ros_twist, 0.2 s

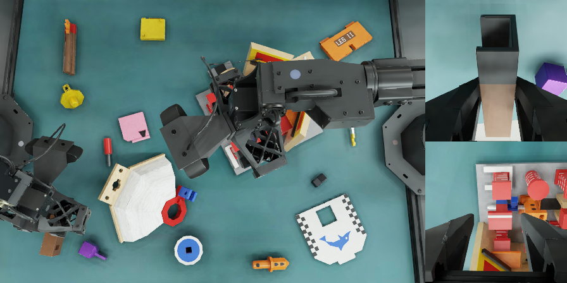R -28 -44 199, -5 8 -100, 90 44 -1, 42. L -167 289 57, -25 5 -97, -17 -98 0, 24. Camera -158 14 784, 21 -3 -98, 0 -100 3

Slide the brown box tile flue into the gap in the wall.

right_twist: {linear: {x: -0.064, y: 0.132, z: 0.141}, angular: {x: 0.95, y: 0.76, z: -0.18}}
right_gripper: {position: 0.042}
left_twist: {linear: {x: 0.042, y: -0.011, z: 0.141}, angular: {x: -0.34, y: -0.20, z: -0.98}}
left_gripper: {position: 0.000}
